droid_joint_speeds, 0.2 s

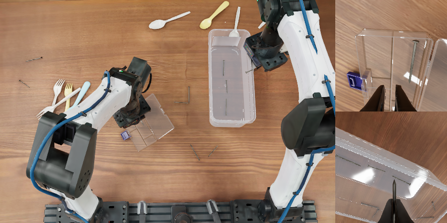R joints 6 121 117 -89 0 70, 391 -220 174, -5 1 -100, -91 -42 5, 2. L joints -23 106 66 -54 0 -52, 277 139 49, -8 3 -100, 51 -85 -6, 10. Camera 33 31 901, 30 0 -95, -2 -100 -1

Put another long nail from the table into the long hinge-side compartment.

[0.71, -0.19, -0.48, 0.25, 0.01, -0.41, 1.00, 0.63, -0.14, 0.18, -0.22, -0.06, 0.40, 0.88]
